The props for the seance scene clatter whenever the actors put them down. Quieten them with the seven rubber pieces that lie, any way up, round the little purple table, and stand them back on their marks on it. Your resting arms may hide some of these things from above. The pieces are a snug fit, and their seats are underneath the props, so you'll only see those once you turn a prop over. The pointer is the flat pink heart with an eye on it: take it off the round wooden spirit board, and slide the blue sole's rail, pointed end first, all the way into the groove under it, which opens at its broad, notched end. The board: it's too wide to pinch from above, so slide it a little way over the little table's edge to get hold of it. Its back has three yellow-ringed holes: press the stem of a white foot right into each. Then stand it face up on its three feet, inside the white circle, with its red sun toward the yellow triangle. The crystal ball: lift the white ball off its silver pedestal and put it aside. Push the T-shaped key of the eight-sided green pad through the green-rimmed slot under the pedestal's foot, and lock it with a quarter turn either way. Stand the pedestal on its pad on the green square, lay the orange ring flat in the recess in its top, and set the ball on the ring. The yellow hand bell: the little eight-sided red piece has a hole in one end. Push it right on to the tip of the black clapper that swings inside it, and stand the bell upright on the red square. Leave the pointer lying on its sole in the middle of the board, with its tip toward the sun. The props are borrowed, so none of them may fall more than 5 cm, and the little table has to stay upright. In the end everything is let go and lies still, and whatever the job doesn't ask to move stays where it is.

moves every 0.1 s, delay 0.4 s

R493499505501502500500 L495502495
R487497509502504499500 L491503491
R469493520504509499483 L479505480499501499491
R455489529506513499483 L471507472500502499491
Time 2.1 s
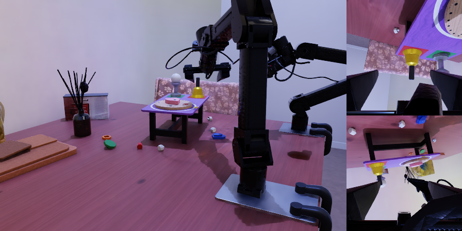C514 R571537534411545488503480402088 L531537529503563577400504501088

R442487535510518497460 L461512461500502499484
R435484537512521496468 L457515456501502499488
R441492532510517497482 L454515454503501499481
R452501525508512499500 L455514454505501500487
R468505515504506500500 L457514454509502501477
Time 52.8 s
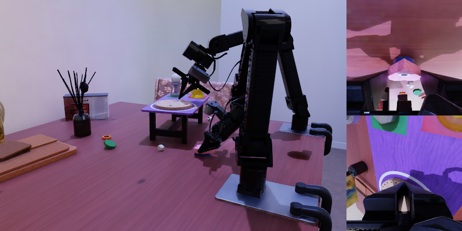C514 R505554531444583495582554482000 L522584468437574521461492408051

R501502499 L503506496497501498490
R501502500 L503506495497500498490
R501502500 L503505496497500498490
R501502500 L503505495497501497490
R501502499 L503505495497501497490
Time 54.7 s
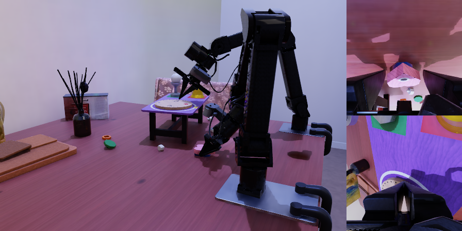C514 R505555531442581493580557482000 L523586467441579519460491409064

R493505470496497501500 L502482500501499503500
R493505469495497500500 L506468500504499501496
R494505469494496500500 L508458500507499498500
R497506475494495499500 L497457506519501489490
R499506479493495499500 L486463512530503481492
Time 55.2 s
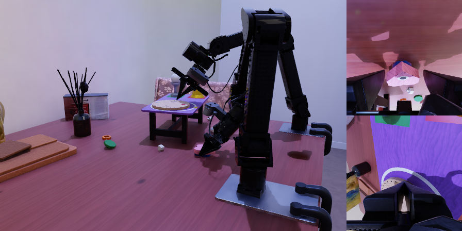C514 R502554529441581500579558481000 L523584467441579518459490409065

R499506480493495499500 L478469518540506481488
R499506480493495499500 L478474521545508483492
R499506480493495499500 L479478522545509486489
R499506480493495500500 L480478523544510488492
R499506480494495500500 L479479522540512488491
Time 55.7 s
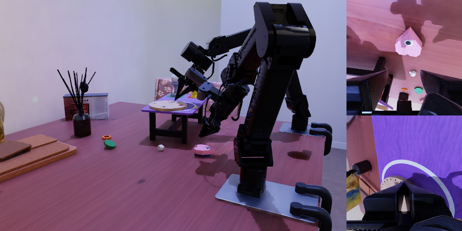C514 R501554525441581502579558481000 L521568468455579541462525411053

R499506480494495499500 L478479521536513487495
R499506480494494499500 L477476519532514486500
R499506480493494499500 L474473516530514486500
R499506480493494499500 L470472511527516487500
R499506480493494499500 L468471507525517489500
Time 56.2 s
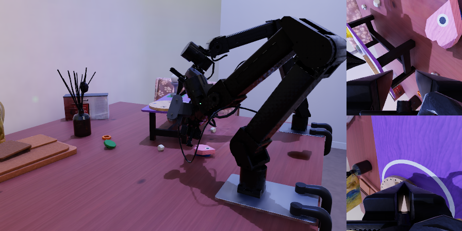C514 R501554525441580502579558480000 L510564475482548586473581449037

R499506480493494500500 L474480501518517491500
R499506480493494500500 L480488497512517494500
R499506480493494499500 L488494497507513497500
R499506480493494499500 L493496498504508499500
R499506480493494499500 L498496499502504501500
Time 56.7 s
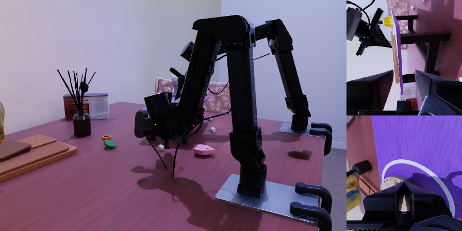C514 R501554525441581502579558480000 L496558480511511599494599490036

R499506480493494499500 L499497499
R499506480493494499500 L499498500
R499506480493494500500 L498498500
R499506480493494500500 L498498500
R499506480493494499500 L499498500
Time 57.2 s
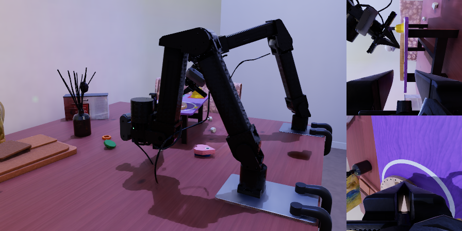C514 R501554525441581502579558480000 L491556479526501597500600499036

R499506480493494499500 L499498500
R499506480493494499500
R499506480493494499500
R499506480493494499500
R499506480493494499500
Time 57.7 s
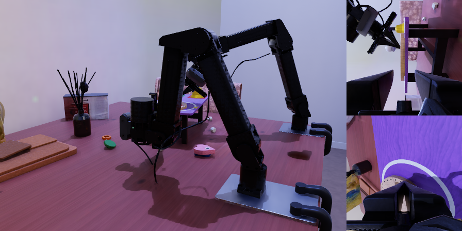C514 R501554525441581502579558480000 L491556479526501596499600499036

R499506480493494499500
R499506480493494500500
R500503486494495500500 L497499504500499499500
R501501491496496499500 L494499508
R502497498497498499500 L494499510500498498500
R503494505499499499500 L494500510500497498500
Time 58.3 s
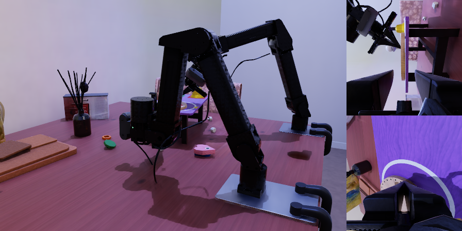C514 R501554525441581502579558480000 L490556479526501596499600499036

R501496509498497500500 L496500506
R498496511497495502500 L498500503
R495498512498495503500
R493500513499495504500
R492501511501498504500
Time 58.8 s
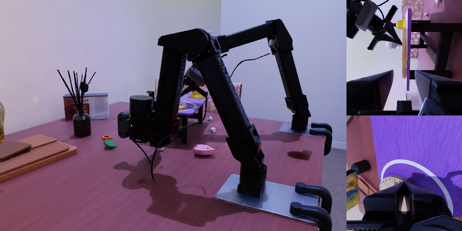C514 R501554525442582500580557481000 L488555482524500597500600500036

R492503509502501503500 L500501502
R493502509504503503500
R493501509503503503500
R492502506503503503500
R491502503503503502500
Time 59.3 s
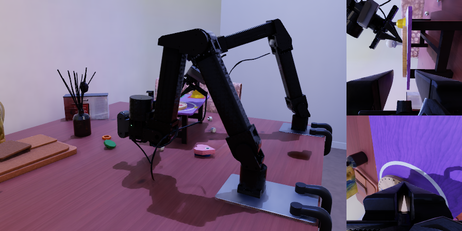C514 R502555526442581488581556485000 L488555482523500597500600500036

R490501500503503502500
R490501496503503502500
R491501493501502502500
R491502490
R491502488
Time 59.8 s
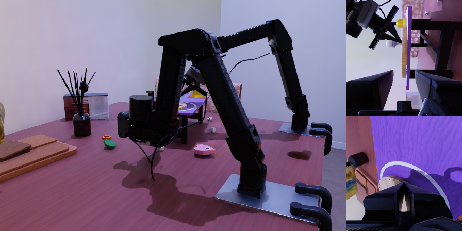C514 R501555526442581490581557485000 L488555482523500597500600500036

R490502487
R491501486
R493502485498499502500
R495502486498498502500
R495502487497498502500
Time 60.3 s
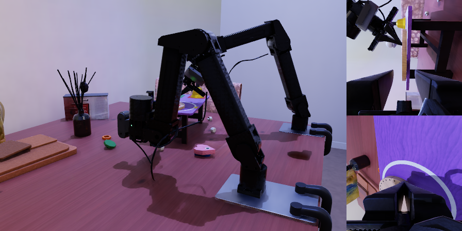C514 R499554525441581495580557484000 L488555482523500597500600500036

R495502487496497501500
R495502488496497501500
R495502488496497502500
R496502488496497502500
R496502488496497502500
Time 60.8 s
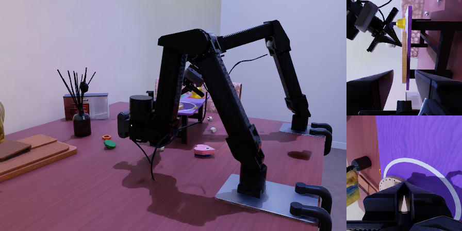C514 R498554524441581498580558484000 L488555482523500597500600500036

R495502488496497501500
R495502488496497501500
R496502488496497501500
R496502488496497502500
R496502488496497502500
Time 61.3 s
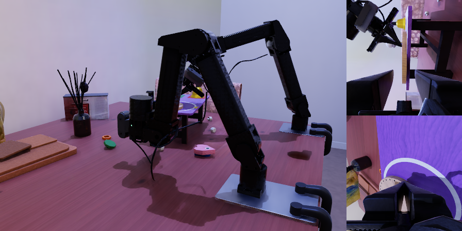C514 R498554524441580498580558484000 L488555482523500597500600500036

R496502488496497501500
R496502488496497501500
R496502488496497501500
R497498492497498501500 L500500503500500500495
R498494495498498501500 L499500507500500500495
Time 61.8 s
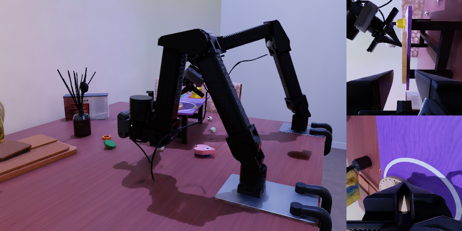C514 R498554524440580498579558484000 L488555482523500597500600500036

R500487500499499500500 L498500510500500500493
R502481504500500500500 L497500512
R504467506501499502514 L497501512
R499451509502498506507 L497501512
R511453505509494507506 L499500510
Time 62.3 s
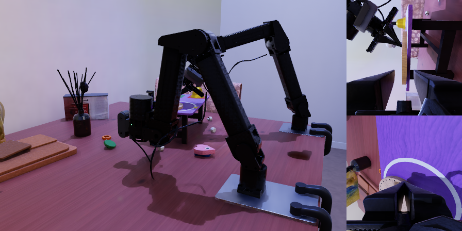C514 R498554524442581498581557484000 L488555484524500597501600499031

R528465498516490504500 L501500509
R545486494524485501516 L501500508
R552500491529482500515 L501500507
R548514488531480500521 L500500504
R540522487532480501515
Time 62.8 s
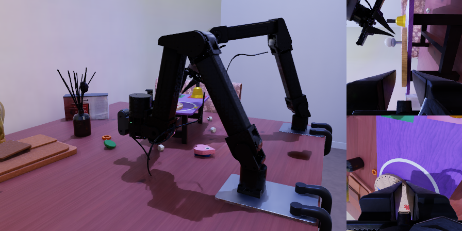C514 R508548527451587502587549493008 L487555490524500597501600499028

R531529484534479501507 L500500500500500500472
R525532483534478501500 L500501500500500500472
R511529491528481503500 L500501500500500500486
R500526498522484505500 L500500500500500500490
R487512501511490508500 L500500500500500500490
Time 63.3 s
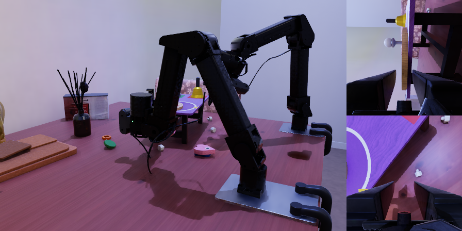C514 R539561521462587531587523543036 L487555492524501597501600499021

R480502500503495509500 L500500500500500500490
R479492497498499510500
R483490495497500509500
R485488494497500509500 L499500496
R485488494497500509500 L497500491
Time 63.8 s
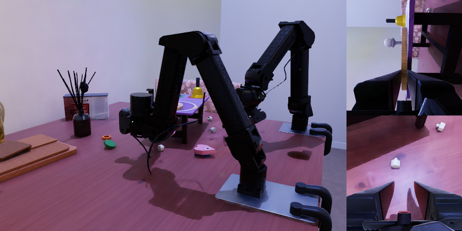C514 R549579521458574553572493568036 L487555492524501597501600499010

R485488494497500509500 L496499488
R486488494497500508500 L497499488
R489490495497500506500 L499499492
R493494497498500504500 L500499496
R496497499 L501499498500500499514
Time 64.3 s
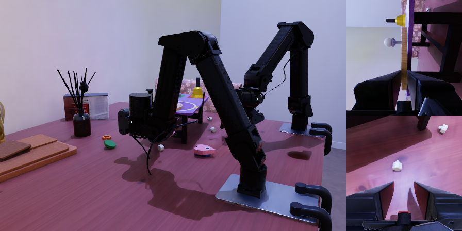C514 R548580521456573553572494569036 L486555491523501597500600499010

R498498499 L500499498500500499509
L500499498500500500506
L500499498
hold
hold
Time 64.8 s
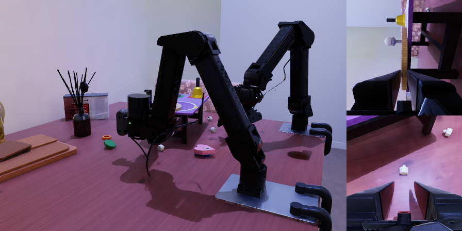C514 R545577520452571551572499569036 L486555489523500597501600499015

L501500501
L502500504
L502501505
L502501506
L500501504
L499501503
L499501502500500500481
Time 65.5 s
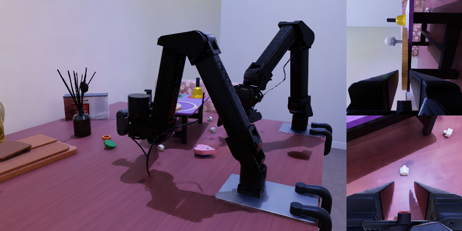C514 R545577520452571551572500569036 L486555489524500597501600499019

L499501502500500500481
L499501502500500500490
L500501502500500500490
L500500501500500500490
hold
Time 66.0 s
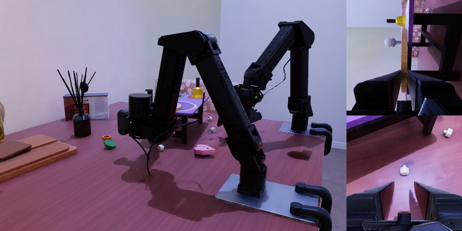C514 R545577520452571551572500569036 L487555489524500597500600499010

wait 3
L500494500
L500487500
L500476500
L500468500501500502490
L501470499504500516490
L503475498507500528490
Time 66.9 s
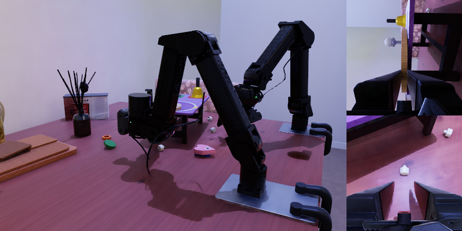C514 R545577520452571551572500569036 L486554490524501597501600499010

L505478498511500541490
L505478497513500548490
L505482497513499551490
L505487498513499552490
L504492498512499552490
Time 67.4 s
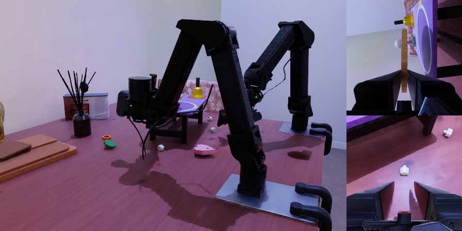C514 R545577520452571551572500569036 L487543490524500597479598505010

L503494498512499552490
L502496499513499552490
L502497499513499552490
L502497499513499553490
L502498499513500553490
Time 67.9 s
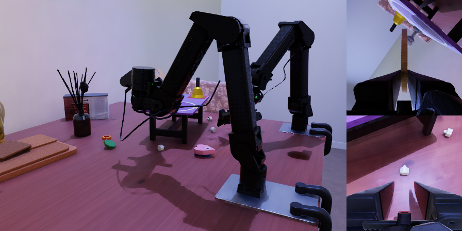C514 R545577520452571551572500569036 L490536489523500597417552520010

L501500499513500552490
L502502499513501552490
L503506498513501552490
L503509498513501552490
L504514498513501550490
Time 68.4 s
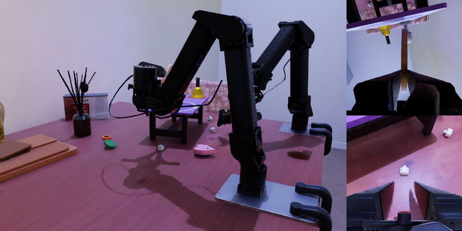C514 R545577520452571551572500569036 L490536489523499597407471522010

L504517498513501549490
R497503503 L504519498511502543490
R495507506500501500500 L504518497509502537490
R491513510500502500500 L504519498506501523490
R489518513500503500500 L503520498503501513490
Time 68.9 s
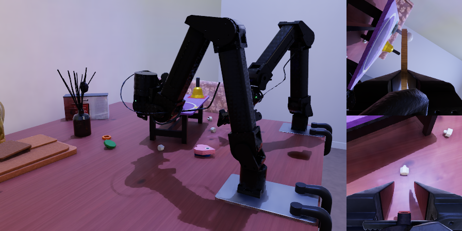C514 R545577520452571551572500569036 L490542488525499597458410510010

R489517512 L502517498501501505490
R491515509 L502515499
R494511504 L502511499
R497508502 L502507499
R499505501500499499464 L502504499
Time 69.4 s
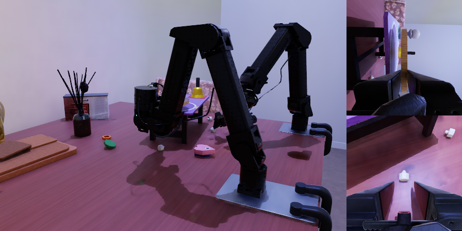C514 R541581524453571553575500567036 L491551488526500597498400500010

R500504501500499499464 L502504498
R501504501500500499479 L502503498
R501504501500500499483 L502502499
R501504501500500499483 L502501499500500499517
R501504501500500499483 L502501499500500499517
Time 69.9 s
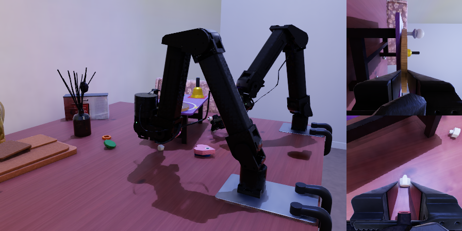C514 R539584525452571552575501567020 L491556488526500596500400500010

R502504500 L502501499499501498513
R502503500 L502501498
R502503500
R502503500
R502503500
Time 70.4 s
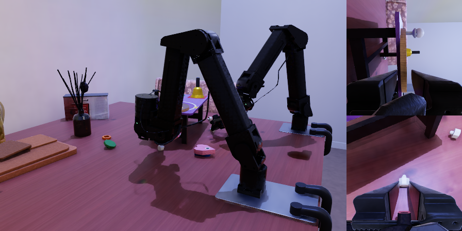C514 R538584526452570553575501567018 L491556488526499596502400499025

R503495498
R504487496
R505471492495502499490 L498500494
R501455490492504502490 L496501488
R494447490477513503490 L495500484
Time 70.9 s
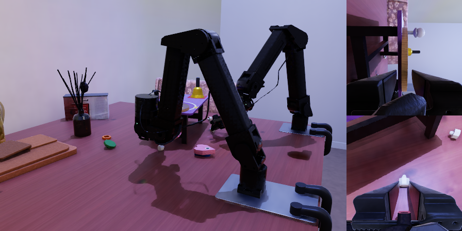C514 R538584526452570553575501567018 L492556488527500596499400500026

R491448491464521502490 L495500484500500500500
R488449492457526501490 L494500490497498495500
R487452490455526500490 L492501496495497491500
R480455488455527498490 L489503498492495486500
R472457487455527496490 L487505498490493484500
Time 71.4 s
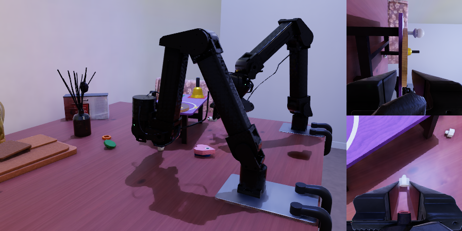C514 R538569522458582540580513558018 L490556483526500596499400500026

R461463487454527494490 L488506497487492483500
R453466487453526494490 L491508496486493482500
R444477486455524494490 L493510495484493481505
R439485484457523494490 L495510495483493482505
R450502487466518494490 L495510495480494482505
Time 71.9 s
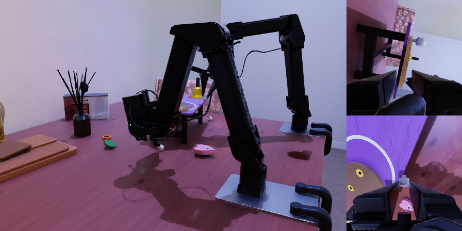C514 R526548517468594489595532499018 L486557481520506598479403511026

R461512491474513495490 L495511495479495483500
R477511495486507499490 L494511493475497484500
R489508498495503502490 L493511493473498484500
R495501498499501503490 L496513491471502485500
R496494499500501504490 L498515488470505484500
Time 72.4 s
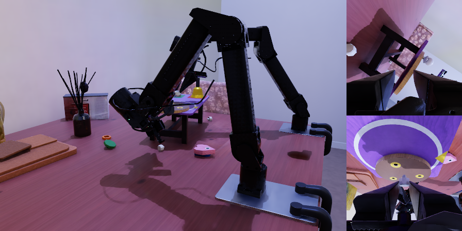C514 R502546512466575444588503452018 L483560478515528595450420532032

R496492500501501503490 L500521486469510482500
R496492500501501503490 L502526486469512479500
R496493500501501503490 L510528488472513479500
R497494500 L516526490476512481500
R498495500 L516519495486508488500
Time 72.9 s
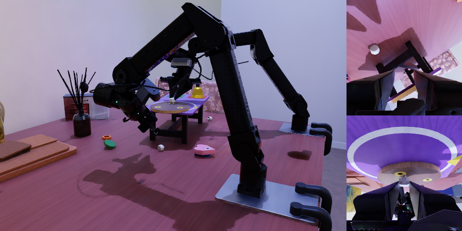C514 R498551511466571438586497449018 L477565475526562574434455561032

R498497500 L513513500493505494500
L506505502498502498500
L504502501
L502501500
L502501500
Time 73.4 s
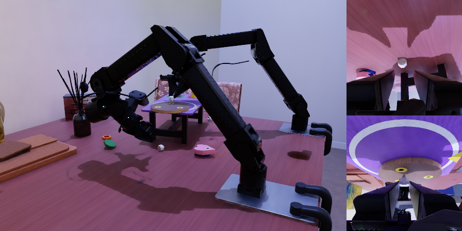C514 R498549511464570438585499448018 L480576471553574542439498579032

hold
hold
hold
hold
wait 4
R500500502
